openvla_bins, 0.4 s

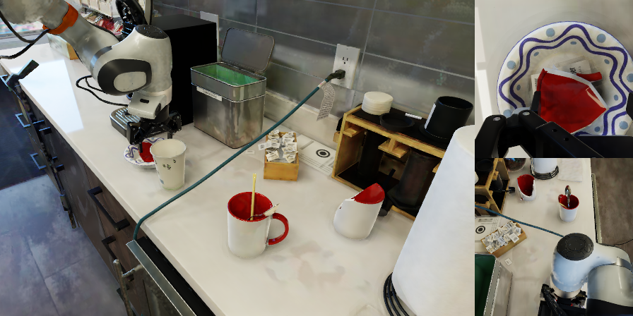R -237 -33 932, -15 70 70, 82 -30 48, 87. Camera 533, 1 -83 -55

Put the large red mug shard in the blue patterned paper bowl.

128 119 122 128 128 128 249
